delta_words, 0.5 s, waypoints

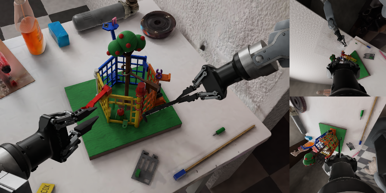R 141 625 439, -66 75 -2, 46 39 -80, 8. L -64 518 319, 60 32 73, 17 84 -51, 20. Camera 845, 6 81 58, 100 -8 0

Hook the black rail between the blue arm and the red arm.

R left 39 up 41 near 23 tipnear 1 cw 2 tipleft 9 close 8 L right 1 up 9 away 8 tipnear 7 cw 4 tipright 8 open 1
